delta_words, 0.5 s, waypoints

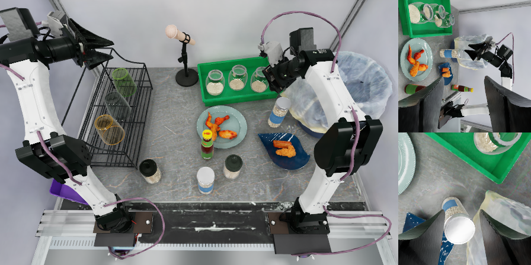R 269 642 575, -25 80 54, 74 -20 64, 44. L -282 440 539, 69 30 66, 39 -92 1, 48. Camera 860, -2 87 50, 100 3 0

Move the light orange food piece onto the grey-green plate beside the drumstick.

R right 23 down 16 near 126 tipnear 14 ccw 21 tipright 11 close 1 L right 0 close 1
